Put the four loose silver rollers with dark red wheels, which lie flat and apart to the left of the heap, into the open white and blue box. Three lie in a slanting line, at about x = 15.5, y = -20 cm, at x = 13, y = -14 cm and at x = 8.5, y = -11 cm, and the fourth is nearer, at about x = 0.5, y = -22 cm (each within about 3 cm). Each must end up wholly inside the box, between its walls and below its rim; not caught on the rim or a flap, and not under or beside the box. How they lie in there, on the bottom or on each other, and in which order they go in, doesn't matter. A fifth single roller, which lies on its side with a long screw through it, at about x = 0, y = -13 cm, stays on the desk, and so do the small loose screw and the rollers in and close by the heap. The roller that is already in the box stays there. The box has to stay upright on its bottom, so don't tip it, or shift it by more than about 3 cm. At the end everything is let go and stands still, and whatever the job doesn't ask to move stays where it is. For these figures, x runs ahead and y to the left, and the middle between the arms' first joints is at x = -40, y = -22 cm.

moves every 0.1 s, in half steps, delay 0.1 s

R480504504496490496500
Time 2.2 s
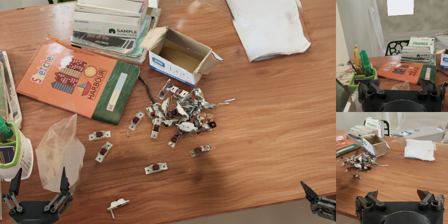C567 R584718313468558575591495542090e622653167 L440718318496527596600504503089e445697157

R461508508495478491500
R446506515495468487500
R448508515493464485500
R450508515494462483493e582472601
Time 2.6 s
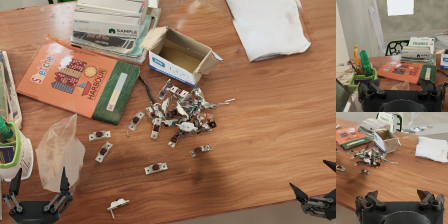C567 R577720313461563567583492556090e630652176 L440718318496527596600504503089e445697157

R452508515494462483493e581464613
R449512511492462483492
R449512511492462483495
R448508515491462485495
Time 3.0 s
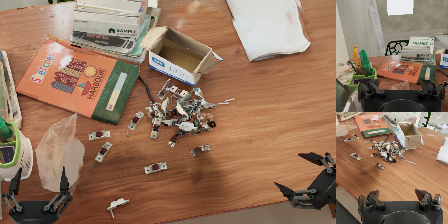C567 R567722316453571552565488575082e644647196 L440718318496527596600504503089e445697157

R450506515491462485500e544458639
R450506517494464483495e534450642
R449512511492462483500
R447512509492462483494
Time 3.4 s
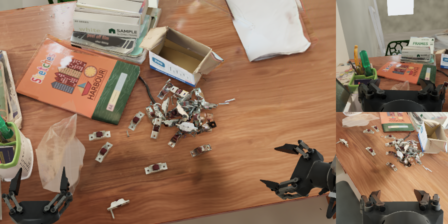C567 R558723318450579535543487589076e651640222 L440718318496527596600504503089e445697157

R450510513494462483500
R448508515493462485495
R450508515494462483500
R448508515494462483495
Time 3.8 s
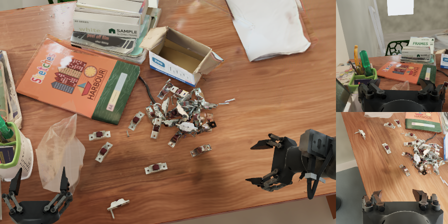C567 R547726320453587516515490598070e649631251 L440718318496527596600504503089e445697157

R448508515492462483500
R450508517491462485495
R448508517493462485500
R448510517493466485494
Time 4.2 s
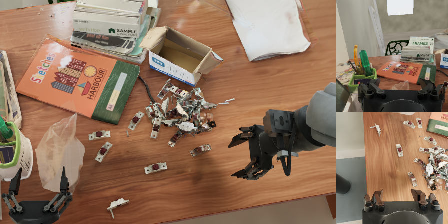C567 R539728322459591501491495600065e641624273 L440718318496527596600504503089e445697157

R446512513493468485500
R444514515497482492494e421464583
R440514514500492496500e433472564
R446514513500496496494
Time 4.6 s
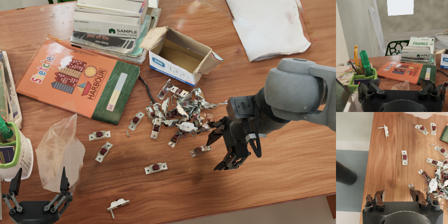C567 R528730325466594492475500597058e627618291 L440718318496527596600504503089e445697157

R444512513
R444514513500498500494
R443516510
R465512507e457482528
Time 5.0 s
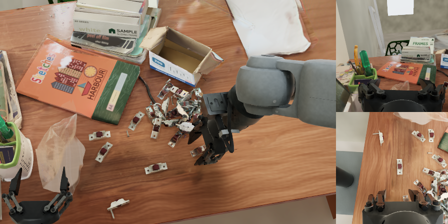C567 R518732328467594492474500597052e617617299 L440718318496527596600504503089e445697157

R470512503e455478524
R473514509
R467512509
R480510502
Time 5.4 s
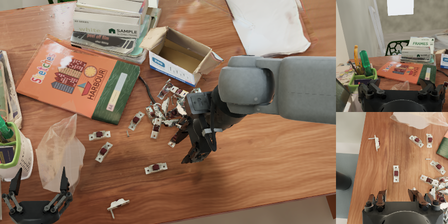C567 R511734329467594491474500597050e609615304 L440718318496527596600504503089e445697157

R484510500500500500495e473486513
R486512503500502500495e469482513
R487510505
R487508505
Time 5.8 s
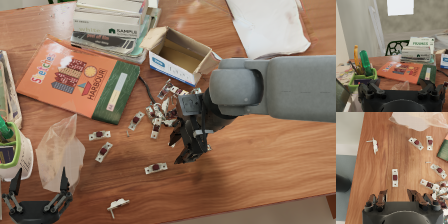C567 R508736329467594491475500597046e604614306 L440718318496527596600504503089e445697157

R488508503
R488510501e475490510
R488508501e473486509
R494506503
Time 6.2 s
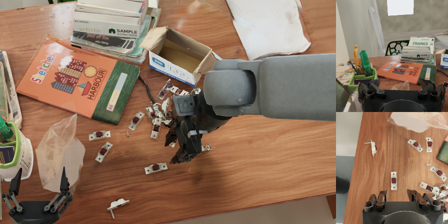C567 R506738329467594491475500597046e601613308 L440718318496527596600504503089e445697157

R496502504
hold
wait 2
R490514495500500500492
R483528488500500500492
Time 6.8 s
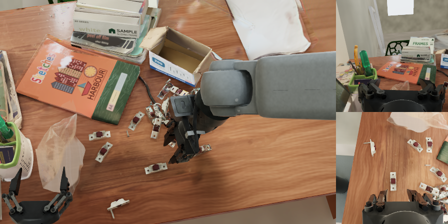C567 R505739330467594492475500597045e599612309 L440718318496527596600504503089e445697157

R480538480498498500487
R478540480498498500491e464514517
R480542484500500500492e462512516
R483544486
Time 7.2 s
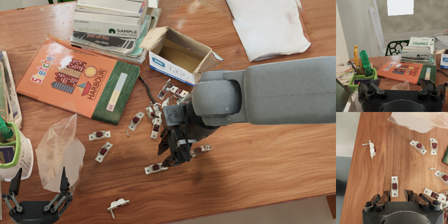C567 R501745327467594492475499597031e594616311 L440718318496527596600504503089e445697157

R487542489
R489536491
R494522495498500500472
R496508496498500500472
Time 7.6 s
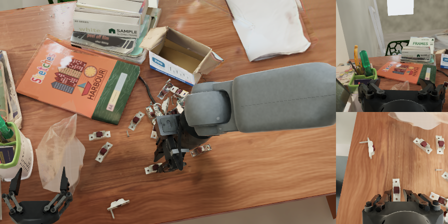C567 R498753326467594492474500597019e590619313 L440718318496527596600504503089e445697157

R500502498500500500482
R500502496500500500486
R500502496500500500486
R500502496498500500486
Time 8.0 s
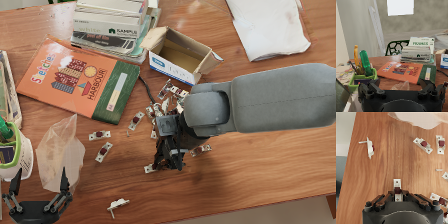C567 R498753326467594492475499597015e589619313 L440718318496527596600504503089e445697157

R502480504
R503460512
R503442553508492501490e497450492
R504438581514486501490e491448493
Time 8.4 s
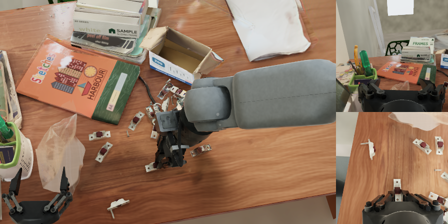C567 R499749327467594490473501596015e590617313 L440718318496527596600504503089e445697157

R510436605520480500490
R509436607522476500490
R509436609522476500490
R510438605522476500490
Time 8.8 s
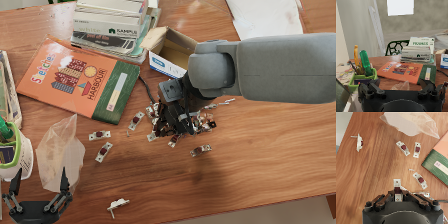C567 R500737345467594496459489590015e588608311 L440718318496527596600504503089e445697157

R511436608522476500490
R512436606522476500490
R509436609524478500490
R510436605522478500490
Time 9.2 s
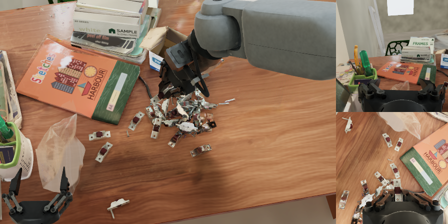C567 R502724367466594505441475577015e586603311 L440718318496527596600504503089e445697157

R510436603522476500490e494500501
R511436608522476500490e492504503
R508438601522476502490
R510442600522478502490
